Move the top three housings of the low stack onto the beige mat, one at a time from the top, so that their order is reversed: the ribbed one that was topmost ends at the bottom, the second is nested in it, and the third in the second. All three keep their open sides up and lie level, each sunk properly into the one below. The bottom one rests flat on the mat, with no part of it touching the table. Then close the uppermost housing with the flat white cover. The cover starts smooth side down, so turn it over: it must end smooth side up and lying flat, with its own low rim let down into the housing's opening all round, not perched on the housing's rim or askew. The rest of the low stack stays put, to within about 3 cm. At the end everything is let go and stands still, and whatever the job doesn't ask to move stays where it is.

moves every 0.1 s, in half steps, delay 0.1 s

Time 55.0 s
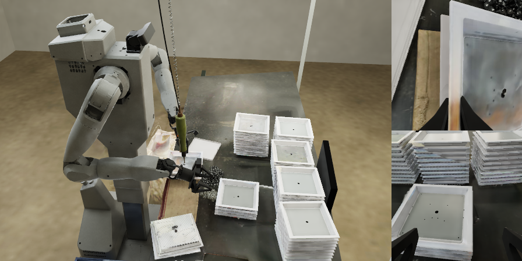C534 R519784559593535491490501401089e361775579 L487822664531584455495454412012e438725778

L500516502
L498518502
L498512502500502500515
L498506500500502500515
L500502502500500500513
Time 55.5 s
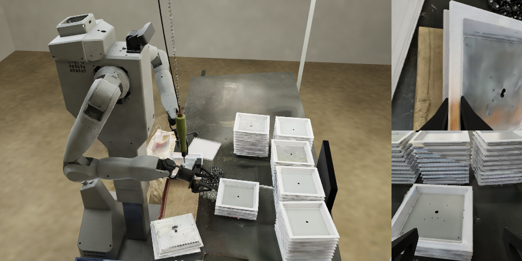C534 R519784559593535491490501401089e361775579 L487824663530583454495453412018e438726777

L501504506
L501504506
L501504506
L501504506
L498504504
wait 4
L501480512502500500507
L503458524502500500507
L519450510500502500505
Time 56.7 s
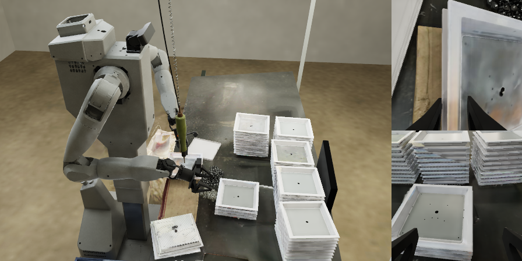C534 R519784559593535491490501401089e361775579 L486822664530583454494453412030e438725777

L542452495
L559466467
L556476447500502498500
L551482436
L553482438498504498500
